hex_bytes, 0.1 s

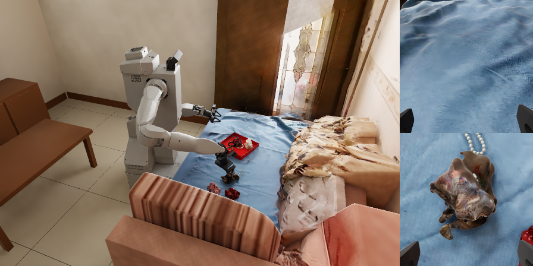R 175 1187 1304, 26 94 21, 62 0 -79, 86. L 178 1229 2026, 93 34 -13, -15 2 -99, 89. Base. Camera 1302, 0 56 83, 100 0 0

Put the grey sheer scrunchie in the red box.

7F280081C80080080007F80080080080080080001E800800800
